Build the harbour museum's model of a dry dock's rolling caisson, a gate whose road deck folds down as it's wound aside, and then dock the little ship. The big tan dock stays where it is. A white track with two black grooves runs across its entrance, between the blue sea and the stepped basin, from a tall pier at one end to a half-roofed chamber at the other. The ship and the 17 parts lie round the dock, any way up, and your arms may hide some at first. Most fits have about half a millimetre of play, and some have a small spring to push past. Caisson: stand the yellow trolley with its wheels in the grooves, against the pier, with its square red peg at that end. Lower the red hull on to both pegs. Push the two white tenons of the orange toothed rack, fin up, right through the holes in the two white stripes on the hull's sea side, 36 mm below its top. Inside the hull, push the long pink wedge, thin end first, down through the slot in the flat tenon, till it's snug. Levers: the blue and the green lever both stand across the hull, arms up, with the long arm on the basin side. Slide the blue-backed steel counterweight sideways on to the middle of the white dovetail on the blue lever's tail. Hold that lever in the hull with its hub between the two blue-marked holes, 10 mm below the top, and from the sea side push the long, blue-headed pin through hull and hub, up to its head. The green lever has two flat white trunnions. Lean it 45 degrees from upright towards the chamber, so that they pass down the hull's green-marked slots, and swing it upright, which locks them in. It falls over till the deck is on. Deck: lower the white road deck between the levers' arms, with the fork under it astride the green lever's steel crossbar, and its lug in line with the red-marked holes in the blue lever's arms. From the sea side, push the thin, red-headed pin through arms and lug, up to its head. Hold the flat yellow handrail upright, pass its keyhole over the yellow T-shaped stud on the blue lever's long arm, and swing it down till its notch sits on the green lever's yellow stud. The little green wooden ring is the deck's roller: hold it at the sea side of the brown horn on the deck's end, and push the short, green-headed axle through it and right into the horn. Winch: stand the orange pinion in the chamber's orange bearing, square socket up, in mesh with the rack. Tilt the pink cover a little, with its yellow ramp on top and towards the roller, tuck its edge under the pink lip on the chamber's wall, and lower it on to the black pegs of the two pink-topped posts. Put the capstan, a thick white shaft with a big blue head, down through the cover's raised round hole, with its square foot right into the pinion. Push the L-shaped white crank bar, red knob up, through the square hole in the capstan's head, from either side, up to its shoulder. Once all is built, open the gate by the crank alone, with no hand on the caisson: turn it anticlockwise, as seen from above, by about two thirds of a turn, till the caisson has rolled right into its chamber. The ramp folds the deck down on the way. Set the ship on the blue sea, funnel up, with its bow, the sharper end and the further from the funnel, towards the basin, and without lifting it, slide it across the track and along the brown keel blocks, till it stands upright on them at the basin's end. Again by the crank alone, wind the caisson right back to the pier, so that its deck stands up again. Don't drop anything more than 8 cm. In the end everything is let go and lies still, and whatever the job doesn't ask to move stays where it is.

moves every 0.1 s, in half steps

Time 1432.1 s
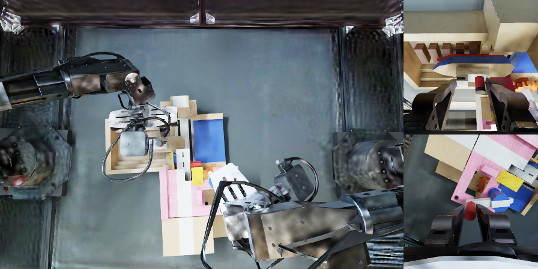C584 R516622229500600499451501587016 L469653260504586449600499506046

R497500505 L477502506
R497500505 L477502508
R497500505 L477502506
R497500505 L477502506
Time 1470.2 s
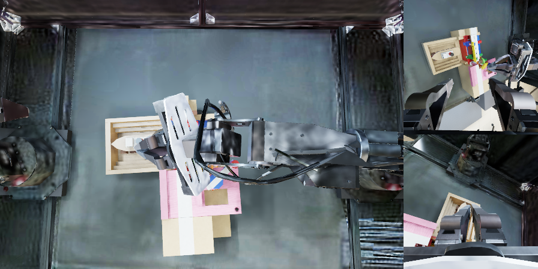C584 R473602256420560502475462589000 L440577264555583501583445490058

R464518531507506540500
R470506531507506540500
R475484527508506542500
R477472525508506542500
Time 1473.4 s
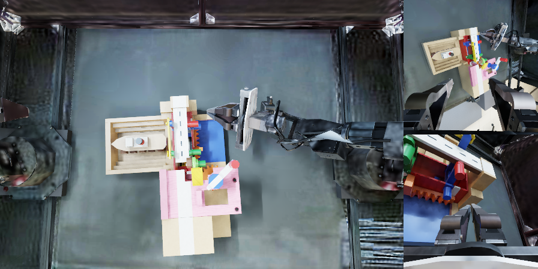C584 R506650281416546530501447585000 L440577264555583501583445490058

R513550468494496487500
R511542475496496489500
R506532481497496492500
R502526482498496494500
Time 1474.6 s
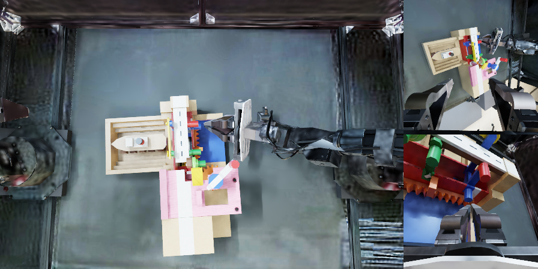C584 R505654274417550525497451587000 L440577264555583501583445490058

R501512497
R501512497
R501510497
R501512497
R501512497
R501506497
R501504497
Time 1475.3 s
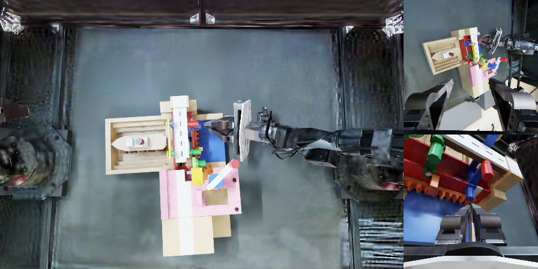C584 R505655274417550524496451587000 L440577264555583501583445490058

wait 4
R497502499
R495502497
R494500500
R492498501
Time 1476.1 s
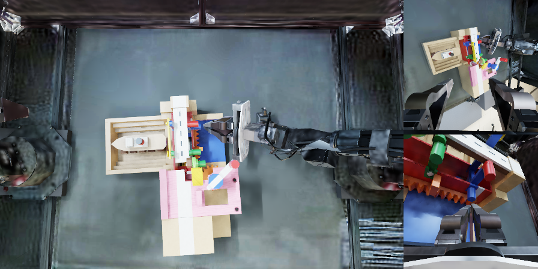C584 R504656274417550524495450587000 L440577264555583501583445490058

R492498503
R490498501
R492498501
R492498501
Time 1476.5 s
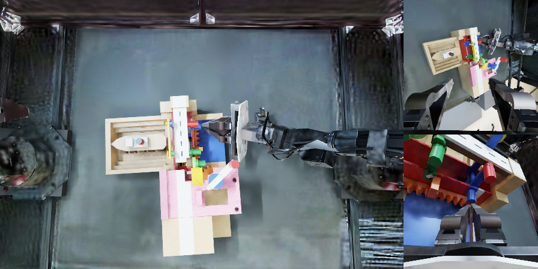C584 R503656274417550524495450587000 L440577264555583501583445490058

R492498501
R490498501
R490498501
R490496501
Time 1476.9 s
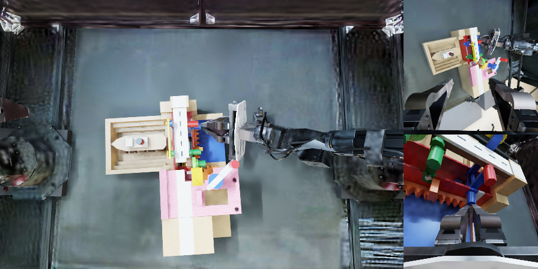C584 R502656274417551524495450587000 L440577264555583501583445490058

R490496501
R492498501
R494498502
R494496500
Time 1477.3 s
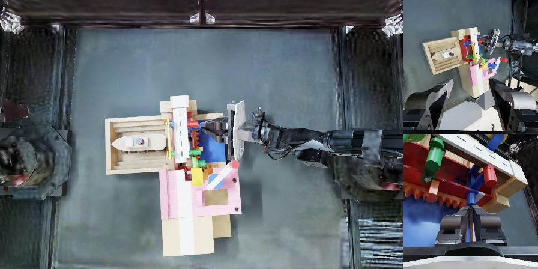C584 R501656274417551524495451587000 L440577264555583501583445490058

R496496499
R494496500
R496496499
R496496499
R496496499
R496496499
R496494499
R496494499
R496494499
R496496499
R496494499
R496496499
R497496499
R497496499
R496496499
R494496500
R493496498
R493496498
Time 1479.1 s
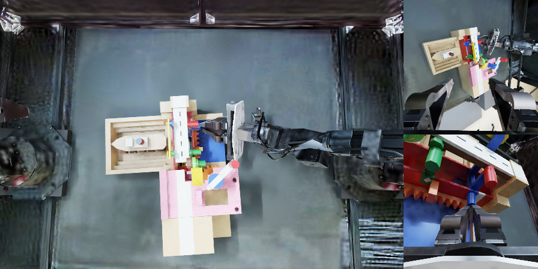C584 R501656274418551525495451587000 L440577264555583501583445490058

R492494501
R494496500
R494496500
R494496500
R494496500
R494496500
R494496500
R494496500
R494496500
R494496500
R494496500
R494496500
R494496500
R494496500
R494496500
R504496501
R517496501
R525496506
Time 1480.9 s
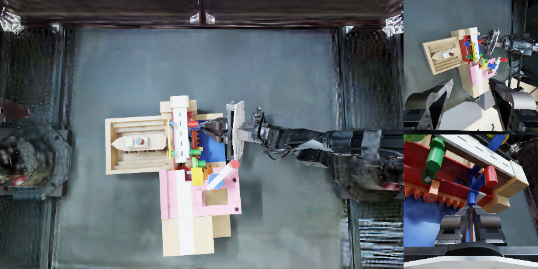C584 R501656273417551524495450587000 L440577264555583501583445490058

R532492514499504504500
R532478533500510506500
R529464549501514510500
R523428545503510516500
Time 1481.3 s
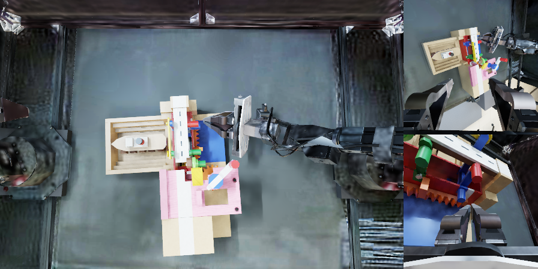C584 R504653277416548527499450586000 L440577264555583501583445490058

R520400535506508519500
R520382515508502518500
R522380501508500518500
R526380489508496516500
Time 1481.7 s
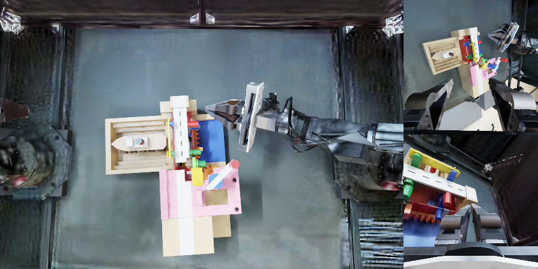C584 R506630280411534529507446584000 L440577264555583501583445490058

R530382482508494516500
R535384471509492514500
R538388468509492514500
R547422457504488501500
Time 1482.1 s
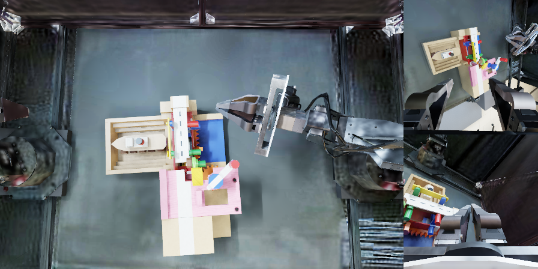C584 R510611276407524527509442581000 L440577264555583501583445490058

R554452452500486487500
R551506462494488470500
R544546473493492460500
R549556475492492456500
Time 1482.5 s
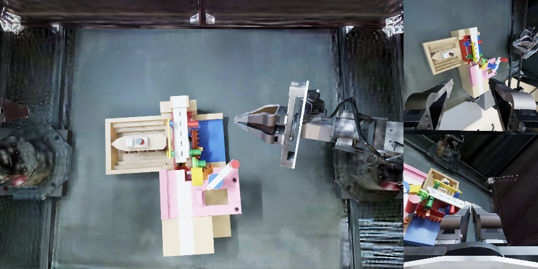C584 R519610268410540519492444582000 L440577264555583501583445490058

R559546474494490456500
R569526473494490462500
R576510476497490465500
R564500483500492475500
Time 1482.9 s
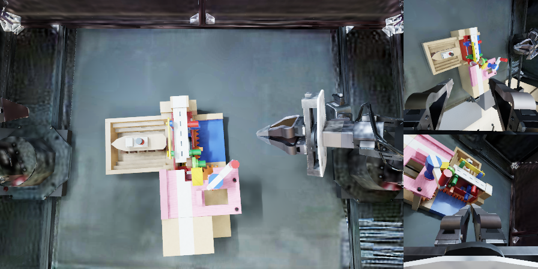C584 R530614263420559512475449582000 L440577264555583501583445490058

R565496487501494478500
R569492485503492478500
R575488485503492478500
R578488487503492478500
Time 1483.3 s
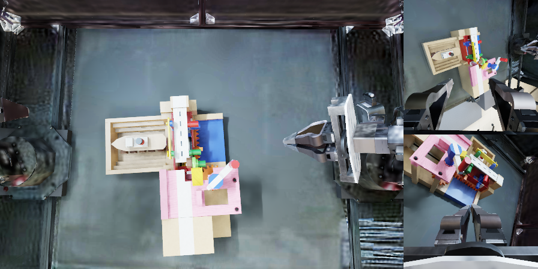C584 R544612259428569508462452579000 L440577264555583501583445490058

R580490486503492478500
R580492486504492480500
R579496484504492480500
R579500484503492478500
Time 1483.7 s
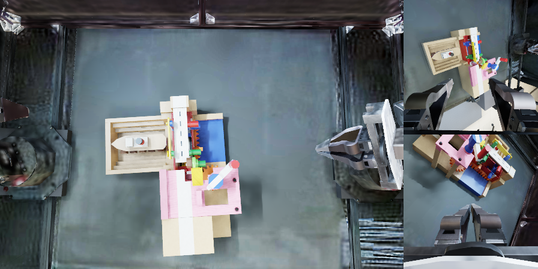C584 R558611255436577505451454574000 L440577264555583501583445490058

R564500489502494482500
R556500492501496485500
R552502493499498485500
R546502493500498487500
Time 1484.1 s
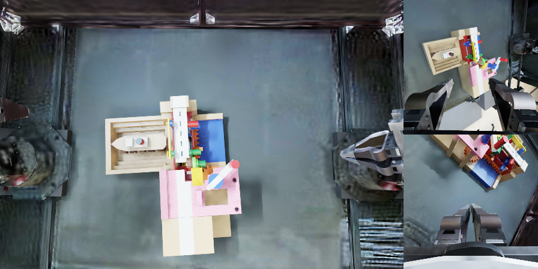C584 R569610253442582504445457572000 L440577264555583501583445490058

R538502494500498487500
R530502494501498489500
R524502496501498491500
R518502498500498494500
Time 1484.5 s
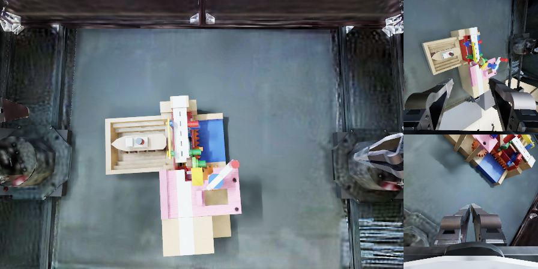C584 R575610251446584504441459570000 L440577264555583501583445490058

R512502498500500494500
R512502498498502494500
R514502497498500494500
R515502499497502492500
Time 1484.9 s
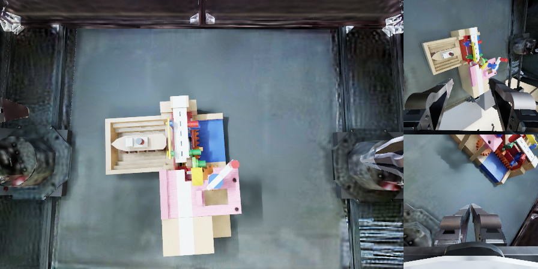C584 R577610251447585503440460569000 L440577264555583501583445490058

R511502501498502494500
R504502501
hold
R499502503
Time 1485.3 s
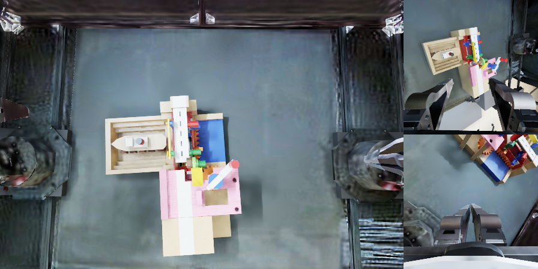C584 R579610250447585503439460569000 L440577264555583501583445490058

R499502503
R497502503
R497502503
R497502503
R497502503
R497502503
R497502503
R497502503
R497502503
R497502503
R497502503499502496540
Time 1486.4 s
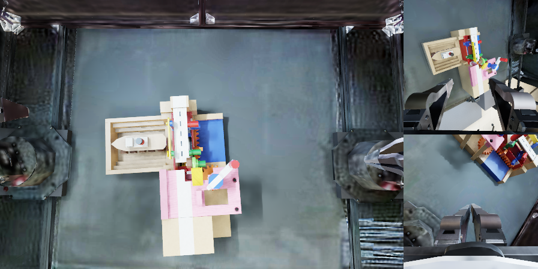C584 R579610250448585503439460569006 L440577264555583501583445490058

R497502503499502496540
R497502503499502496540
R497502503499504496527
R497502503499502496514
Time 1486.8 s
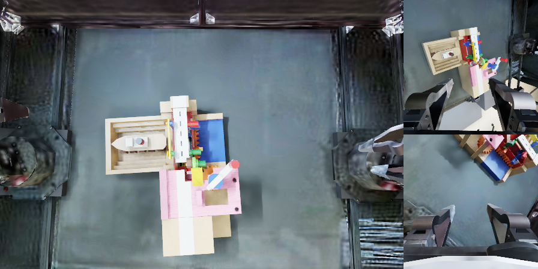C584 R579610251448585503439460569055 L440577264555583501583445490058

R496502501499502496505
R497502503
R497502503
R497502503
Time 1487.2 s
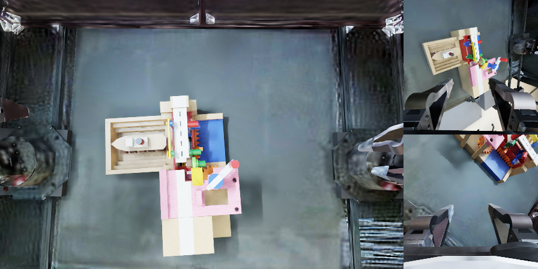C584 R579610251448585503439460569057 L440577264555583501583445490058

R497502503
R496502501
R496502501
R496502501
R497502503
R497502503
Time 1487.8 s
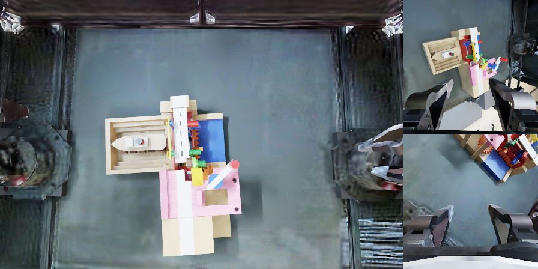C584 R579610250448585503439460569057 L440577264555583501583445490058

R497502503
R497502503
R497502503
R497502503
R496502501
R496502501
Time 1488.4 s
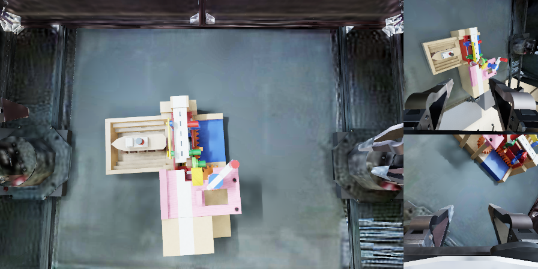C584 R579610251448585504440460569057 L440577264555583501583445490058

R496502501
R496504501
R496504501
R496504501
R496504501
R496504501
R496504501
R496504501
R496504501
R497504503
R497504503
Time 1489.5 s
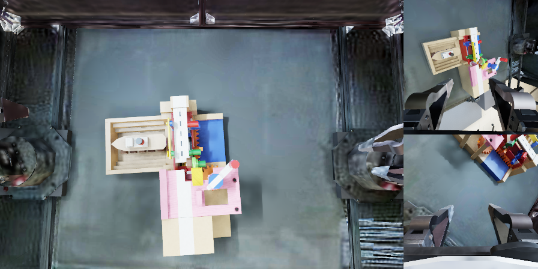C584 R579610250448585503440460569057 L440577264555583501583445490058

R496504501
R496504501
R496504501
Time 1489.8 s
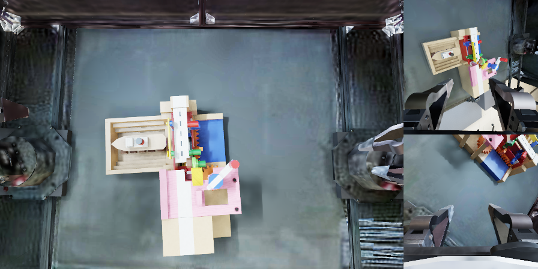C584 R579610251448585504440460569057 L440577264555583501583445490058

done
